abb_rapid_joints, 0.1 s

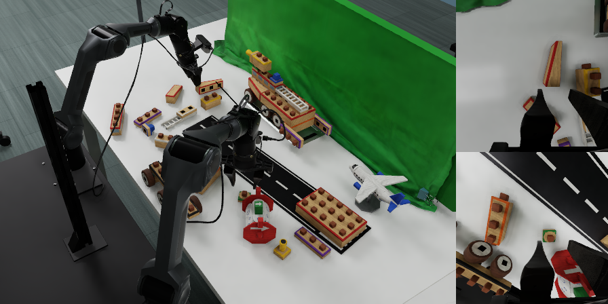R joints 30 114 -86 2 64 -17, 344 -96 63, 3 3 -100, 71 -70 0, 51. L joints 15 125 -105 -6 61 24, 483 409 63, 24 -3 -97, -9 -100 1, 52. Camera -192 -832 994, 41 62 -67, 84 -55 0
T_ROB_R: MoveAbsJ [30.0,113.9,-85.5,1.5,63.6,-16.8], vmax, fine, tool0;
T_ROB_R: g_MoveTo 51.4;
T_ROB_L: MoveAbsJ [14.7,125.5,-105.0,-6.5,60.6,23.5], vmax, fine, tool0;
T_ROB_L: g_MoveTo 52.4;

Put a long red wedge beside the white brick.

T_ROB_R: g_MoveTo 51.6;
T_ROB_L: MoveAbsJ [14.6,125.7,-105.3,-6.5,60.5,23.5], vmax, fine, tool0;
T_ROB_L: g_MoveTo 53.4;
